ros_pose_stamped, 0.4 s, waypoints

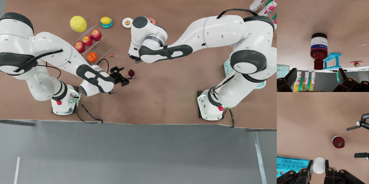R 217 -5 199, 0 1 -100, -42 91 0, 28. L 147 74 103, 56 -64 -53, 75 66 -1, 88. Camera -280 -21 1177, 26 1 -96, 4 -100 0
right_pose: {position: {x: 0.2170, y: -0.0053, z: 0.1994}, orientation: {x: -0.217, y: 0.976, z: 0.002, w: 0.002}}
right_gripper: {position: 0.0276}
left_pose: {position: {x: 0.1469, y: 0.0737, z: 0.1033}, orientation: {x: 0.361, y: 0.797, z: -0.203, w: 0.441}}
left_gripper: {position: 0.0876}

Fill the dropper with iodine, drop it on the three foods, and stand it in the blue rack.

right_pose: {position: {x: 0.2438, y: -0.0382, z: 0.2340}, orientation: {x: -0.178, y: 0.984, z: 0.001, w: 0.002}}
right_gripper: {position: 0.0004}
left_pose: {position: {x: 0.1630, y: 0.0937, z: 0.1346}, orientation: {x: 0.250, y: 0.857, z: -0.180, w: 0.414}}
left_gripper: {position: 0.0362}
